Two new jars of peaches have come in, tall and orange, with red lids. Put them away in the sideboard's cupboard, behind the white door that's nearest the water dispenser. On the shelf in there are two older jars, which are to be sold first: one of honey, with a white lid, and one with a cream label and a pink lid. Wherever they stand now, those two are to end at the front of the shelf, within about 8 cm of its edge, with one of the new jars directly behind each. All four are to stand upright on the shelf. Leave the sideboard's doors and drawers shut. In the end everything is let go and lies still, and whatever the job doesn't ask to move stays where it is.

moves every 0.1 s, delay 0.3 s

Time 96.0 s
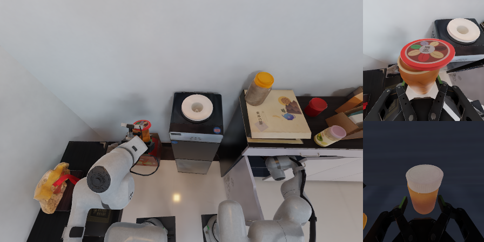C559 R657820387500530595600500500078e619728248 L446676328508575566599500488075e434650169

R497500500500499501460
R497500500500499501460
R497500500
R497500500
R497500500
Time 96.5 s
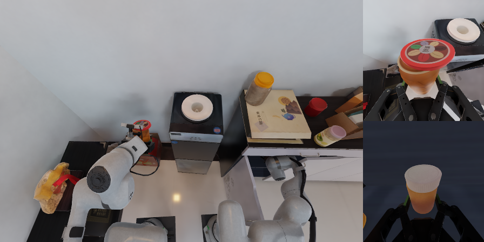C559 R657820387500530595600500500070e619728248 L446676328508575566599500488075e434650169

R497500500
R495497497
R492494495
R488492489499498500490
R483491482
R481489472499496500490
R482487464499496499490e510480462
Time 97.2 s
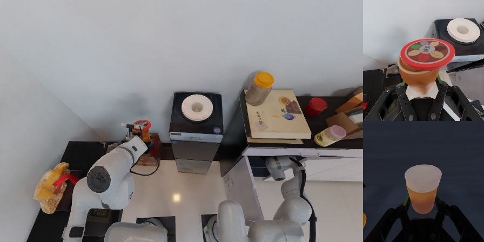C559 R657820386500530595600500500070e619728247 L446676328508575566599500488075e434650169

R484485454499495499490
R486483445499494498490
R492483453498495497490
R492481450498495497490
R491479449498494497490e506470453
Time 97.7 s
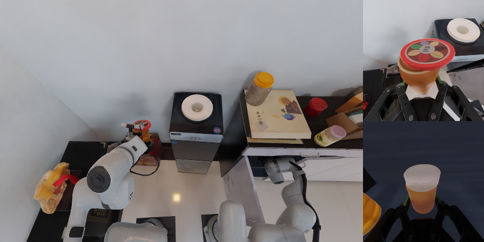C559 R650820380496529596600502503070e621727240 L446676328508575566599500488075e434650169

R493479458499494496490e504474459
R490477455499493496490
R487476453500492497490
R487475455500492497490
R483474453500491497490e499466458
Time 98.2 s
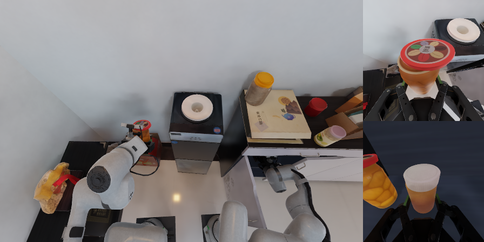C559 R645820366492530595600503508070e622722228 L446676328508575566599500488075e434650169

R479473452500490497490e497466457
R480472458500491498490
R473472462501490498490
R468472467501489498490
R462474477501488498490e496477473
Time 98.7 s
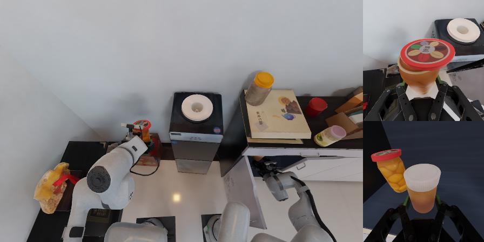C559 R638820353485530594599502516070e622718218 L446676328508575566599500488075e434650169

R458474486501488498490e496483477
R460475493501489498490
R466476497501492498490
R478476499501494498490
R488478499501496498490e497495486
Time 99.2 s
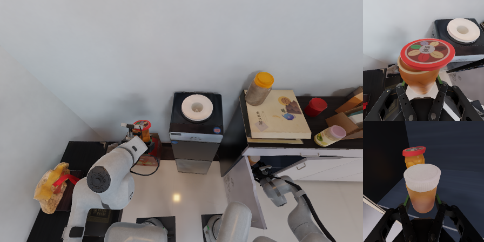C559 R623820345473530591596502528070e621715211 L446676328508575566599500488075e434650169

R495480500501497497490e496497486
R499482500502498498490
R502483502503500498490
R503485503503501499490
R504488503503501499490
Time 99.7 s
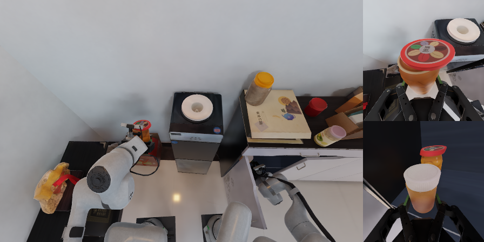C559 R612820345466532588593502536070e621716211 L446676328508575566599500488075e434650169

R504489504503501498490
R505491504502501498490
R506493504502501498490
R506495504e495512490
R506497504e495513490
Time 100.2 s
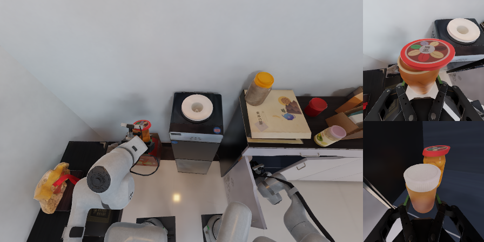C559 R610820345465531588593502537070e620716211 L446676328508575566599500488075e434650169

R506499505502502499490
R507499504502502499490
R508499504502502498490
R508499504501502498490
R508499504501502498490
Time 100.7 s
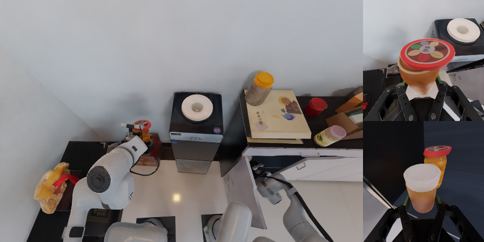C559 R610820346464531588593502537070e620718210 L446676328508575566599500488075e434650169

R508499504
R508499504
R508499504
R508499504
R508499503
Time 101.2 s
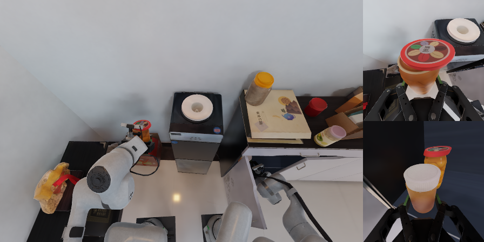C559 R610820346464530588593502538070e620719210 L446676328508575566599500488075e434650169

R507499501
R507499500
R507499499
R507499499
R507499499
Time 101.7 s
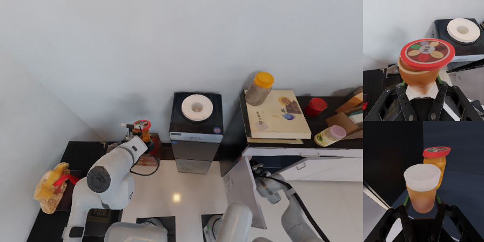C559 R610820347465530589593501536070e619721209 L446676328508575566599500488075e434650169

R506499499
R505499499
R503499498
R502499498
R501499498
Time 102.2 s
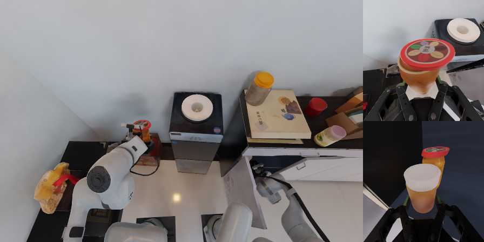C559 R611820347466530589593500536070e619721209 L446676328508575566599500488075e434650169

R500499498
R500499498
R500499498
R500499498
R500499498
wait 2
R499499499
R498499499
R497499499
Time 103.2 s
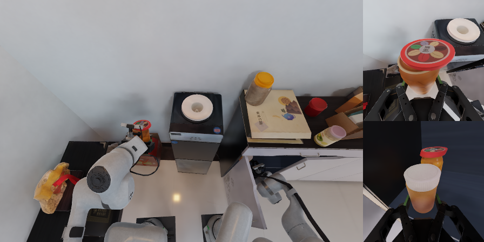C559 R612820347467530589594500535070e619721209 L446676328508575566599500488075e434650169

R497499499
R497499499500499500517 L515502496500504500490
R497499499500499500517 L530503492500508500490
R497499499500499500517 L543505489500512500490
R497500499500499500513 L538504489500511500490
R500503490 L539504488500511500490
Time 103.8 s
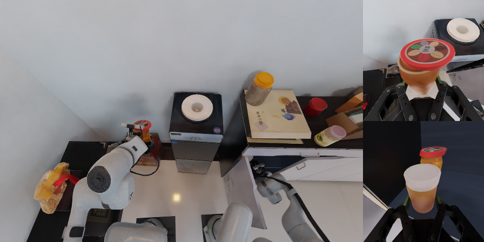C559 R612820347467530589594500535071e619721208 L447676328509575566599500487075e433650169

R502504482 L539504487500512500490
R504503476 L544505486500513501490
R503502477 L535504488500511501490
R502501475 L537504488501511501490
R500500474 L539504488501512501490
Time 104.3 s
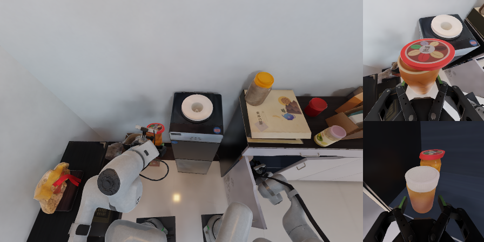C559 R614819346467529590594499535086e619720207 L462678325518575564596499473075e426651169

R500500472 L544504487501514501490
R498500477 L535504489501511500490
R499496474e495486483 L536504490500511500490
R500493471e494483481 L538504490500512500490
R501490467498498501500 L544505489500514501490
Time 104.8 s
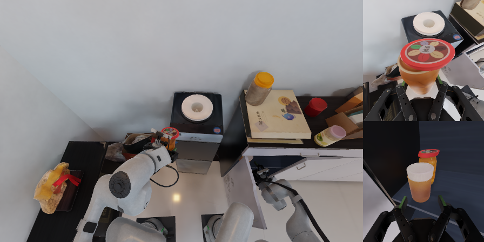C559 R618818338467528590594499534086e618716202 L477679320527575561592500460075e420652170

R500492472497498502500 L537504493500511501490
R500485470497498502500 L539505494500511501490
R500478470497497502500 L541506495500512501490
R501471467497497503500 L546508495500513501490
R500475472497497502500 L539508498499511502490
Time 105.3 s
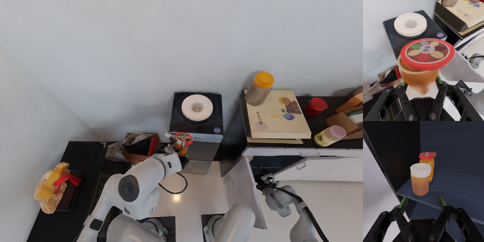C559 R621815329468527591594497534086e615711196 L490680315536574557585499447075e414652174

R502472471497497502500e487468480 L541508498499511502490
R502470471497497502500e485468480 L544508498499512502490
R503467470497497503500 L549506496499513501490
R502473475497498503500 L542505498498511501490
R502473473497498502500 L543504498498512502490
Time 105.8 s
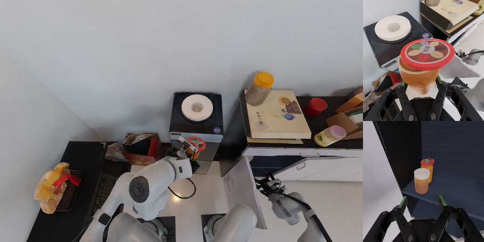C559 R624805319466525590593497536086e612701190 L503682311543573552577500436075e410648179

R502472472497497502500 L546503499499512502490
R504469470497497502500 L551503498499514501490
R503475475497498502500 L544503500499511501490
R504474474497498502500e482474487 L546505500499512501490
R504472473497497502500 L547506500499513501490
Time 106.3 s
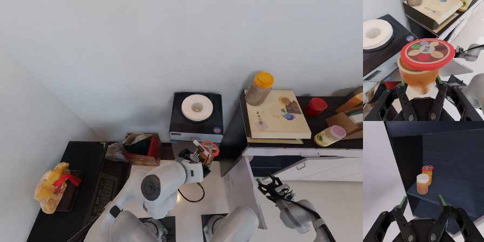C559 R627793310464522590593497538086e606691184 L517684306551573546567500426075e408643188

R505469471497497502500 L551506499499514501490
R505475476497498502500 L544505501498512501490
R505475475496498502500 L545506502498512501490
R505474474496498502500 L547507503499513500490
R506470472497498502500e479478490 L552508502499514500490
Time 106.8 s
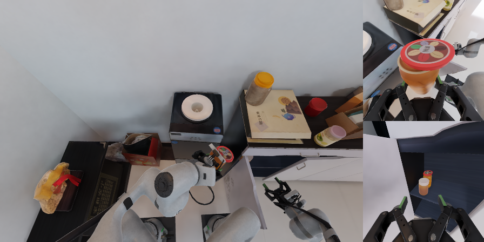C559 R631781300462520590592497540086e600682179 L532686302557573538555500417075e409636198

R505476477496498502500e482483492 L545508503499512500490
R507475475497498502500 L547510503499512500490
R508473474497498502500 L548510503499513500490
R510470472498498502500 L552511501499514499490
R510477477497498502500 L545510503499512500490
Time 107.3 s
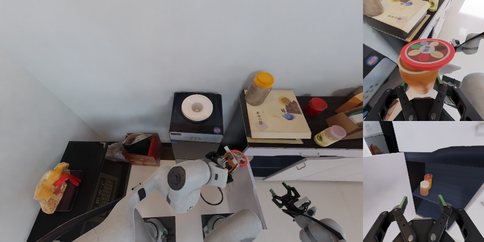C559 R634770290460519590591497541086e593674176 L546689299563572529542499409075e413630211

R513476475496498502500 L547511503500512500490
R514474474497498502500 L549512504501513499490
R516470472497498502500e485490496 L554513502501514498490
R515476477497499501500 L546512504501512499490
R516475475497499501500 L548514504501512499490
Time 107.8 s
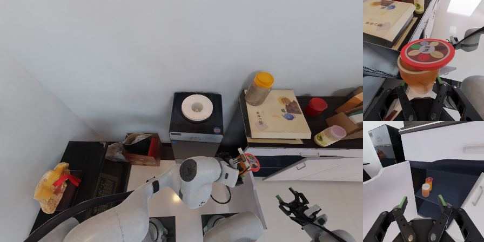C559 R636759281458516589590498543086e586669174 L559692296569571518527498404075e420626224

R516473474497499502500 L549515504501513499490
R517469471498498502500 L553516504502514498490
R516476476497498501500 L546514504502512499490
R515473477497498501500 L548515504502512499490
R515470479497498501500 L550515503502514498490
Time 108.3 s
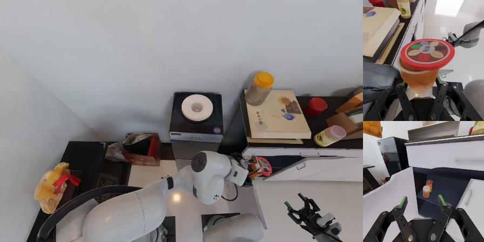C559 R639747272457514589590498544086e581665172 L573696294574567505511496401075e431624235

R515465477497498502500e490496497 L554516502502516497490
R514471481497499502500e492498497 L547513504503513498490
R512467486497500501500 L549514504503513498490
R510464490497500501500 L552515503503514498490
R508457493497500501500 L555517502502516497490
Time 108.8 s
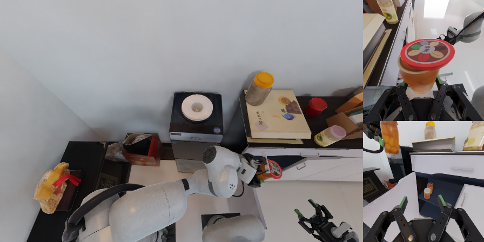C559 R642735263454512588589498546086e577662172 L587701292577564493495496400075e445624240

R509464495497500502500 L547515504503513498490
R508461501497501502500e489488504 L548518504503512497490
R506458506497501502500e488487504 L548520503502511496490
R504452510498502502500 L551522501501512495490
R504460509498502502500 L543520502501510496490
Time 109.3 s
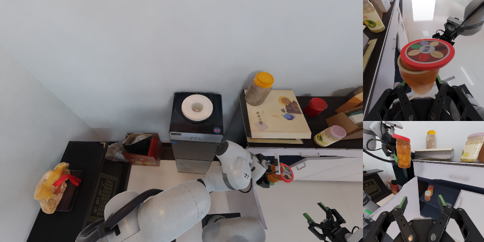C559 R643722259453513587588497548086e572659171 L601705290577560481478497402075e463626238

R504475506498502502500 L545523500501509496490e548524508
R504489504498502503500 L546524496500508495490
R505496503498503503500 L548525493499508494490
R505497504499503503500 L540522495499506495490
R505496504499503503500 L537523496499505496490
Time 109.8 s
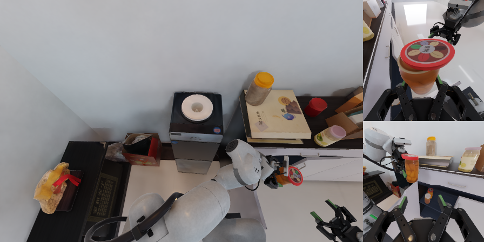C559 R643709261452514587587497549086e568655172 L615710288578556472467499406075e478632238

R505496504499503503500 L533521496499504496490
R505498503499502502500 L529518496499504496490
R504499502 L526517497499503496490
R504500502 L522516499499503496490
R503500502 L519514500499503497490
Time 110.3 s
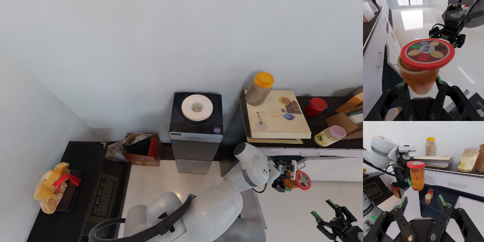C559 R643708261453513587588499548086e568655173 L626715283580551468462499407075e488637239

R502500502 L517514500499503497490
L517513501499503497490
L517513500499503497490
L516514500499502498490
L514513501499502498490
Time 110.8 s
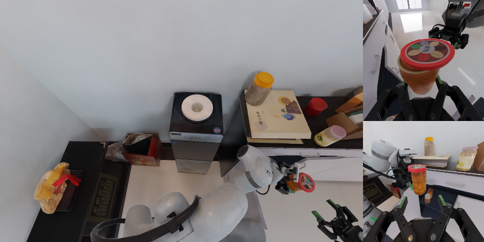C559 R644708262454514588588500547086e568654173 L631718281581548466461500408075e492640239

L512512502
L510511503
L508510503
L507510503
L507510503
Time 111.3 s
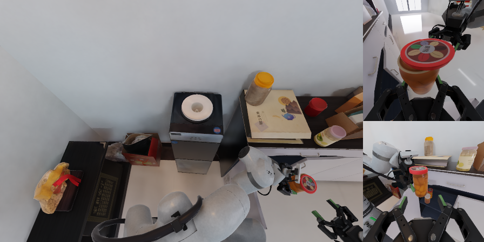C559 R644708262454514588588500547086e568654173 L634719280581547465461500408075e494642239

L507510503
L505508503
L504504501
hold
L500497498
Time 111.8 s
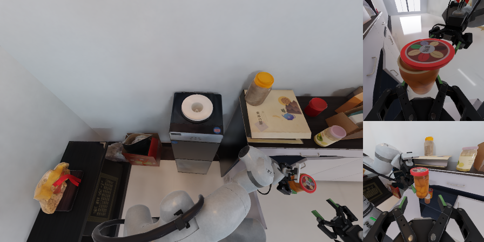C559 R644708262454514587588500547086e568654173 L635721281581546464460500409075e496643240

L498496498
L497497499
L497498499
L497498499
L497498499
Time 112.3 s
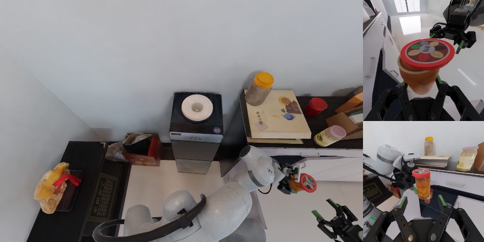C559 R644708262454514587588500547086e568654173 L636722281581546464459500409075e497645241

L497498499
L497498499
L497499499
L497499499
L497500499
L497501499
L497502499
L497501499
L498501499
R495501510
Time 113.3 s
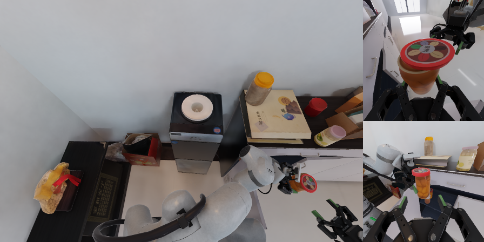C559 R644708262454514587588500547086e568654173 L636721281581546464459500409075e497645241

R489502520
R484503530
R479503537
R478503536
R478504532e491492503
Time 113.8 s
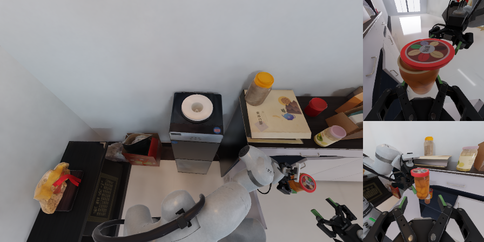C559 R643709264454514588588500547086e568654174 L635721281581546464459500409075e497644241

R480504528e490492503
R481503525
R485502516
R485501514
R486501512
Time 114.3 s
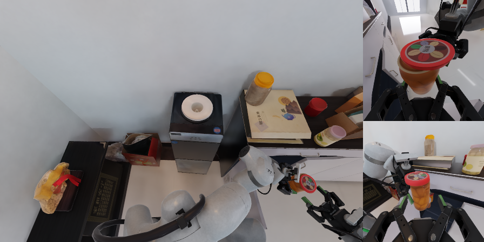C559 R638709277452514587588500548086e568653174 L636721281581546464459500409075e497644241

R486501512
R488502509
R489502508
R490503507
R490502507
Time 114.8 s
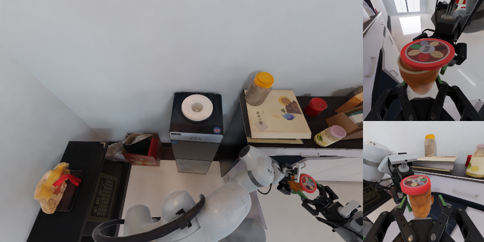C559 R635709283452513587588500548086e568652175 L636721281581546464459500409075e497644241

R489503508
R489503508
R489503507
R491503504
R493503502
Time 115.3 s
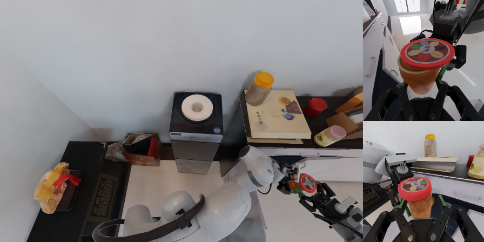C559 R633709286452513587588501548086e568652175 L636721281581546464459500409075e497644241

R494503500
R494503499
R494503499
R494503499
R494504499
R496504500
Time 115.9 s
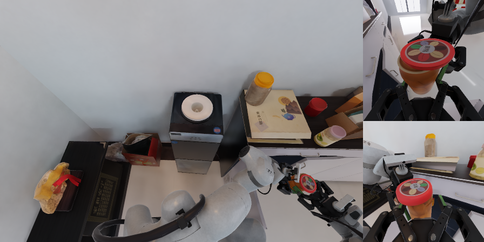C559 R632709287452513587588501548086e568652175 L636721281581546464459500409075e497644240

R498503500
hold
hold
hold
hold
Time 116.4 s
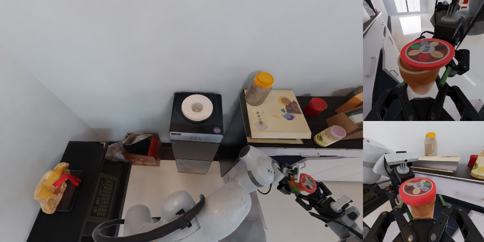C559 R631710287454514588588500547086e565650176 L636721281581546464459500409075e497644240

R501498500
R501498500
R501498500
R501498500
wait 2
R501498500501500500460
R501499500501500500460
R501499500501500500460
R502499500501500500460
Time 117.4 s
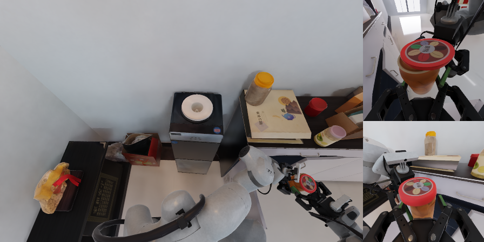C559 R630710287454515587588500547086e565649177 L636721281581546464459500409075e497644240

R502499500501500500460
R502499500501500500460
R502499500
R502499500
R502499500
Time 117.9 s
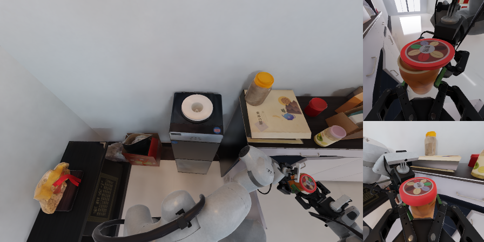C559 R630710287454514587588500547071e565649177 L636722281581546464459500409075e497644240

R502499500
R502499500
R502499501
R502498501
R502498501
R502498501
R502498500
R502498500
R502499500
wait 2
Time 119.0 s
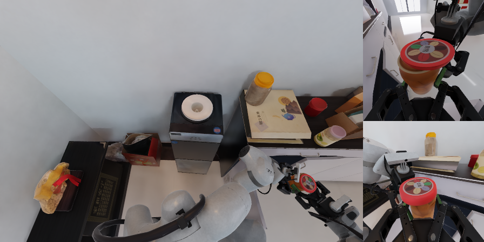C559 R630710287454513588588500547071e566650176 L636721281581546464459500409075e497644240

hold
L500501499499500500514
L500501499499500500511
L500501499499500500511
L500501500499500500507
R495500500
R492500500 L500502502
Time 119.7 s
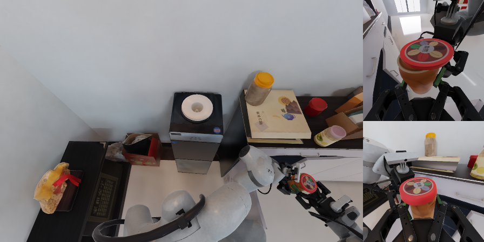C559 R631710287454514588589499546071e566650176 L636721281581546464459500409082e497644240

R492500500 L500502501
R492500500 L500502501
R493501500 L500502501
R494501500 L500502501
R495501499 L500502501
R497500499 L487495507501500503500
